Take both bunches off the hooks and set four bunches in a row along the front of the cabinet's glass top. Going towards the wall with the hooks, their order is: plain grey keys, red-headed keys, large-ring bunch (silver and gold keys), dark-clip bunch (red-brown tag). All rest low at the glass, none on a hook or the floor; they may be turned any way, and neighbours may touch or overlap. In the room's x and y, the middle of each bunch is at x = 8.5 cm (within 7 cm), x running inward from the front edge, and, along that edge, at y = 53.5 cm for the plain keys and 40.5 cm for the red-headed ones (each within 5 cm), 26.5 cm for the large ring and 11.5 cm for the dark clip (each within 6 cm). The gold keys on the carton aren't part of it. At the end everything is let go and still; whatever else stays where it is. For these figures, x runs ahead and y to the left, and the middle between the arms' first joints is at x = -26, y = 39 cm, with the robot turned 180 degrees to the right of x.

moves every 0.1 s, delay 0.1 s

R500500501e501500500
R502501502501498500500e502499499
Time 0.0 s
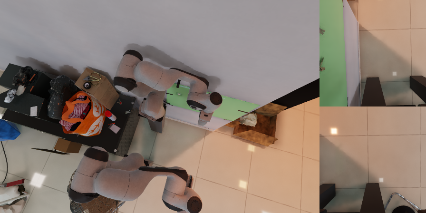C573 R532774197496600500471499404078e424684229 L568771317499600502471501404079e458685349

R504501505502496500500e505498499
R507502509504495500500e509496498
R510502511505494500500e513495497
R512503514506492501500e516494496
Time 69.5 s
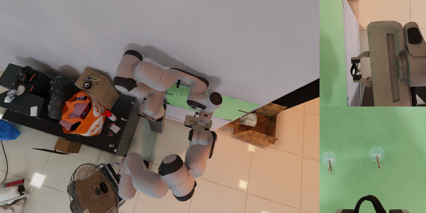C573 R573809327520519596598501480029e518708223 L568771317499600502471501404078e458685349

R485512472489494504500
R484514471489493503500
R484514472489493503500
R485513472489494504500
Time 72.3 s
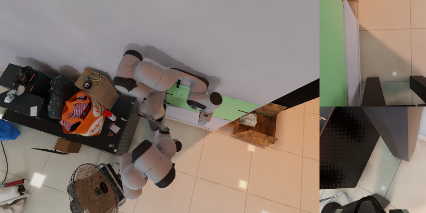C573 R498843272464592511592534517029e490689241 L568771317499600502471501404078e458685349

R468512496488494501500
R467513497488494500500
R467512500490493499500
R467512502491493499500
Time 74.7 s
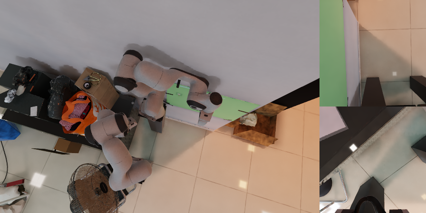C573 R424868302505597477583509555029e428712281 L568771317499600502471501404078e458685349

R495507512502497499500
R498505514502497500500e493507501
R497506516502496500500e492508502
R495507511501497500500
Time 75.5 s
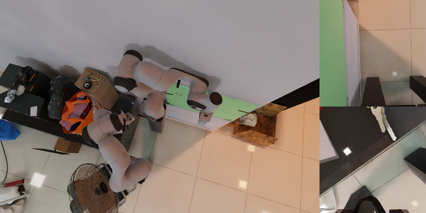C573 R420872312508598482579505561029e422717282 L568771317499600502471501404078e458685349

R498504506
R499504505501498500500
R499503502
R500502500
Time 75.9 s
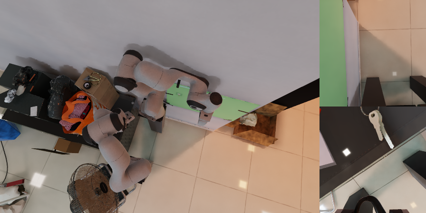C573 R420872315508598483578505562029e422718283 L568771317499600502471501404078e458685349

R500502499
R500502499
R500502499
R500502499
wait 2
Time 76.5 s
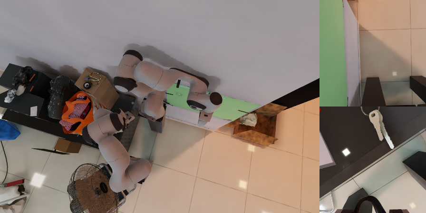C573 R420873315508598483578504562029e422719283 L568771317499600502471501404078e458685349

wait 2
R501502514501498502500
R502504528502496503500
R504506536502496504500
R504506534502496504500
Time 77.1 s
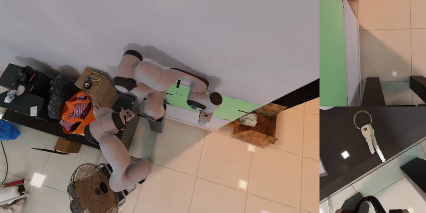C573 R420874322506599486575505566029e424721285 L568771317499600502471501404078e458685349

R500505532502497504500
R499505532502497503500
R499505533501499503500
R498505533501501503500
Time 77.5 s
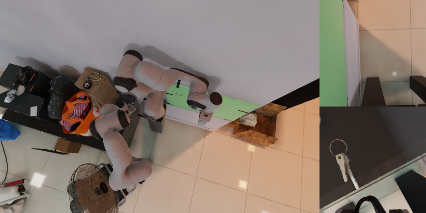C573 R421876336502599490572506569029e428726290 L568771317499600502471501404078e458685349

R496504533500502503500
R494505533500503503500
R492505533499505502500e496518505
R491505533499507502500e493519505
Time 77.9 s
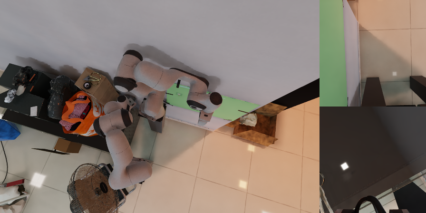C573 R420878350498600491574508566029e430732293 L568771317499600502471501404078e458685349

R489504532499508501500
R489504532499508501500
R492507530498508501500
R493508527498507501500
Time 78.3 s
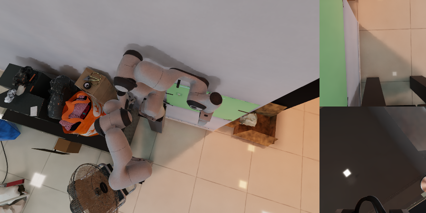C573 R416880363495599490581510557029e429739295 L568771317499600502471501404078e458685349

R494506517499505501500
R497510508
R499512502
R499514502
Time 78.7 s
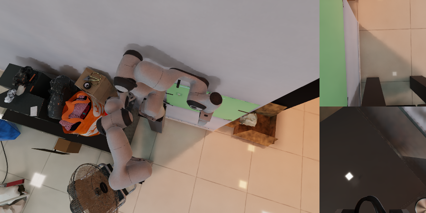C573 R414883369494599489584511553029e428746297 L568771317499600502471501404078e458685349

R499510503
R499506502
R499506501
R499507500
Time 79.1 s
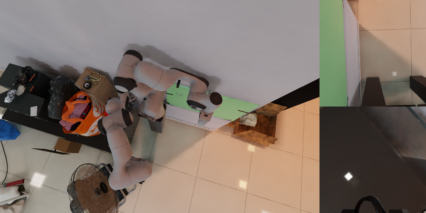C573 R414888370494599489584511553029e428751297 L568771317499600502471501404078e458685349

R499505501
R500504501
R500504501
R499504501
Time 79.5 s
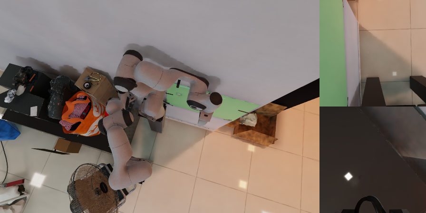C573 R414890370494599489584511553029e428753298 L568771317499600502471501404078e458685349

R499503501
R499500501500501501516
R500499500500501501516
R500499500500501500511
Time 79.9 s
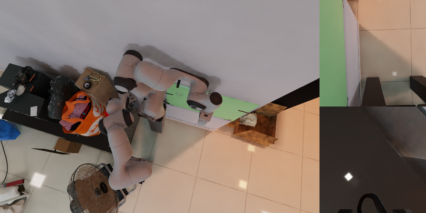C573 R414891370494599489584511552040e429754298 L568771317499600502471501404078e458685349

hold
hold
hold
hold
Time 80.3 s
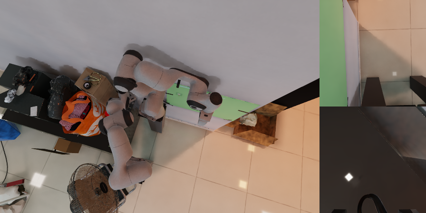C573 R414891370494599489585511552044e429753297 L568771317499600502471501404078e458685349

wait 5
R500485499
R501470497
R505461493
R510465488
R515473484
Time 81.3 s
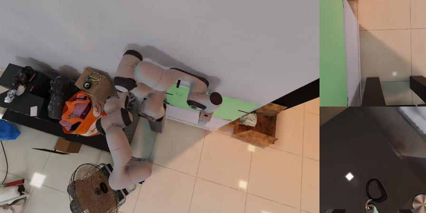C573 R415879368494599489585511552044e429742296 L568771317499600502471501404078e458685349

R516474483
R510484490
R503495497
R498504501
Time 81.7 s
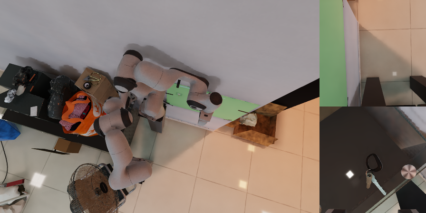C573 R420870363494599489585511552044e431731293 L568771317499600502471501404078e458685349

R498504501
hold
hold
hold
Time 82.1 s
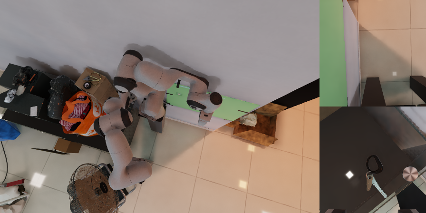C573 R420871363494599490585511552044e430732293 L568771317499600502471501404078e458685349

hold
hold
hold
hold
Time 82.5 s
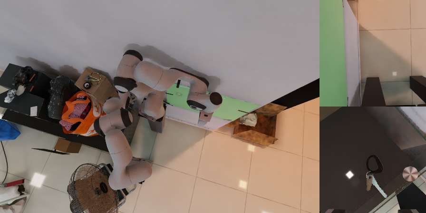C573 R420871363494599489585511552044e431732293 L568771317499600502471501404078e458685349

hold
hold
hold
hold
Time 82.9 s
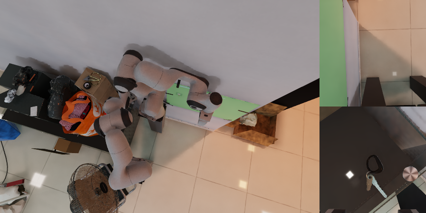C573 R420871363494599489585511552044e431732293 L568771317499600502471501404078e458685349

hold
hold
hold
hold
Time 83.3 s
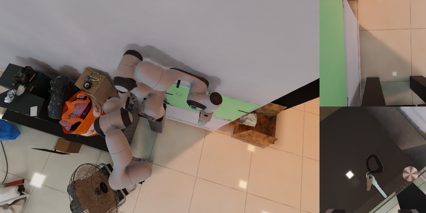C573 R420871363494599489585511552044e431732293 L568771317499600502471501404078e458685349

done
